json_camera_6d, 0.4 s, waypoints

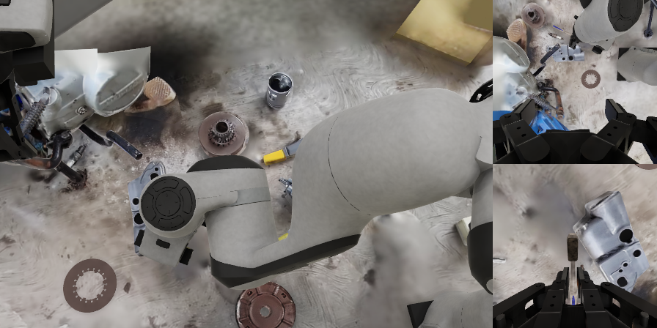R -115 91 949, -5 13 99, -93 -37 0, 10. L -246 -54 560, 1 38 93, 15 92 -37, 85. Camera 1019, 0 -38 -93
{"right": {"position": [-0.115, 0.091, 0.949], "rotation": [-0.363, 0.921, -0.139, -0.930, -0.367, -0.004], "gripper": 0.010}, "left": {"position": [-0.246, -0.054, 0.560], "rotation": [0.989, -0.141, 0.051, 0.150, 0.916, -0.373], "gripper": 0.085}}

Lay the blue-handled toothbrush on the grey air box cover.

{"right": {"position": [-0.152, 0.077, 0.949], "rotation": [-0.012, 1.000, -0.027, -0.998, -0.014, -0.057], "gripper": 0.000}, "left": {"position": [-0.246, -0.054, 0.560], "rotation": [0.989, -0.140, 0.052, 0.149, 0.916, -0.372], "gripper": 0.085}}
